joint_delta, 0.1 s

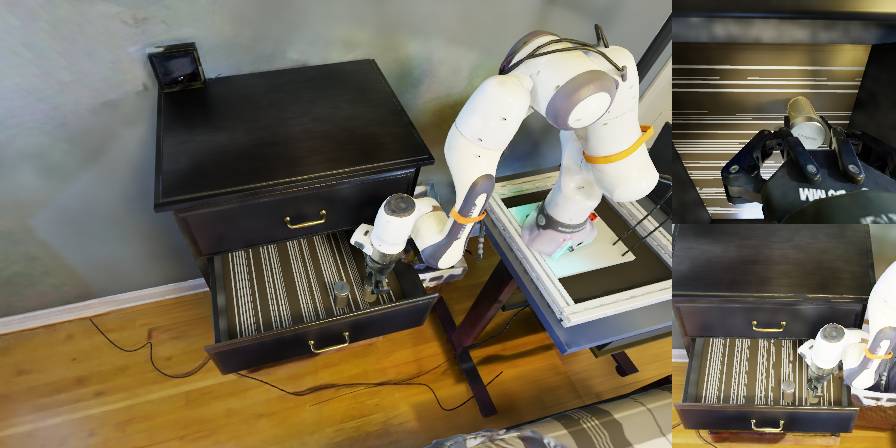R joints -3 33 2 -132 -6 171 3, 532 2 -334, 9 0 -100, -1 100 0, 45. Camera 785 508 658, -16 -59 -79, -97 24 2

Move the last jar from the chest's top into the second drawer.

R499498500495499498501530
